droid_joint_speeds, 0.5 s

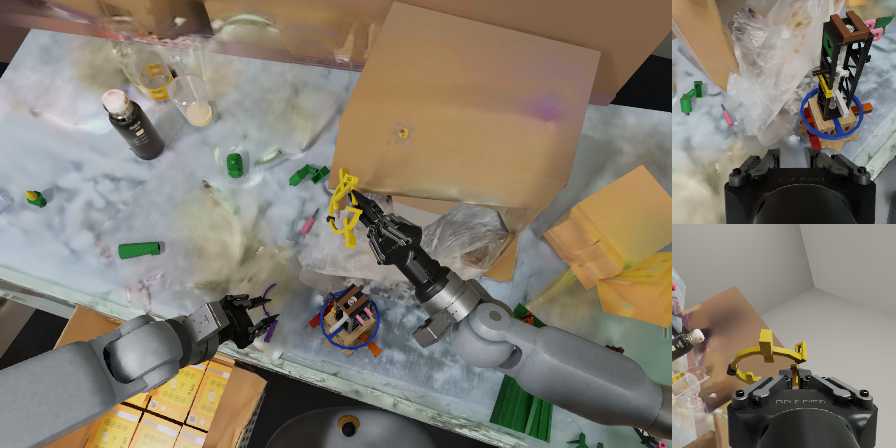R joints -33 33 -37 126 -10 -11 26, 471 -4 402, 73 65 24, 16 -50 85, 8. L joints -79 -20 149 -134 -71 17 2, 345 148 181, 35 -51 -78, -88 -47 -9, 30. Camera 151 36 1158, 34 -1 -94, -4 -100 0

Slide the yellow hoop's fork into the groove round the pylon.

[0.06, -0.18, 0.02, -0.14, 0.37, 0.81, -0.30, 1.00, -0.34, 0.03, 0.14, 0.21, 0.45, -0.44, 0.64, 0.71]
